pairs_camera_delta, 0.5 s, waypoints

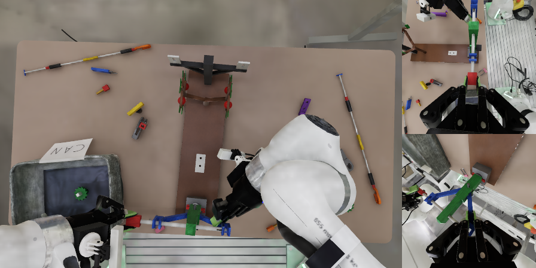R 43 213 668, -51 67 54, 78 9 63, 14. L -168 202 633, 52 7 85, -10 99 -3, 26. Camera 852, -2 -2 -100

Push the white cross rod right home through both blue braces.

R: position x=+0 y=+0 z=+0 rotation rx=+0.0 ry=+0.0 rz=+0.1 grip=-13 | L: position x=+18 y=+1 z=+0 rotation rx=-0.1 ry=+0.1 rz=-0.2 grip=-26
